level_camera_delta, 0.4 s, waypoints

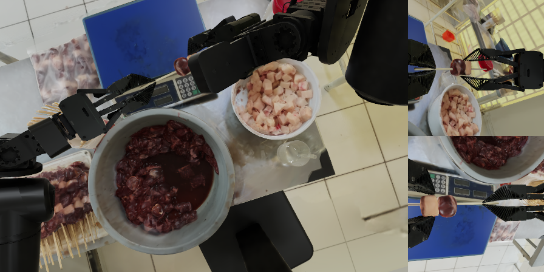R -25 449 183, -56 81 16, -38 -43 82, 31. L -119 448 139, 77 35 54, 38 42 -82, 3. Camera 735, -2 100 7, 100 2 0

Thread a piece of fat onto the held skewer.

R499501497500500500513 L500500500500500500497
